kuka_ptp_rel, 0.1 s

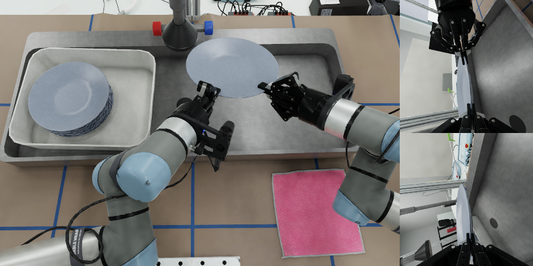R joints 36 -79 101 -13 85 130, 522 -186 244, 62 66 -42, -43 -15 -89, 4. L joints -19 -132 -94 -134 -57 44, 506 -63 251, 77 -45 -46, -46 11 -88, 4. Camera 193 -13 801, 35 -2 -94, -2 -100 2

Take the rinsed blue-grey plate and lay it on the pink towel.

R: PTP_REL {A1 -0.01, A2 -0.19, A3 -0.01, A4 0.31, A5 0.10, A6 -0.15}
R: GRIP(0.1)
L: PTP_REL {A1 0.45, A2 0.96, A3 -1.86, A4 1.29, A5 0.57, A6 -0.37}
L: GRIP(17.5)
